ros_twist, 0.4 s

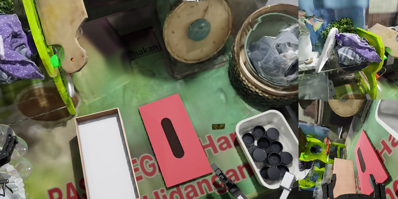R 247 -161 98, 95 27 -16, -9 -27 -96, 70. L 469 331 311, 94 -24 -26, -25 -97 -2, 70. Camera 118 86 1101, 36 -14 -92, -35 -94 0

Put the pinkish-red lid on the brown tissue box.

right_twist: {linear: {x: -0.041, y: 0.103, z: -0.051}, angular: {x: 0.39, y: 0.30, z: -0.22}}
right_gripper: {position: 0.070}
left_twist: {linear: {x: 0.000, y: 0.000, z: 0.000}, angular: {x: 0.00, y: 0.00, z: 0.00}}
left_gripper: {position: 0.070}
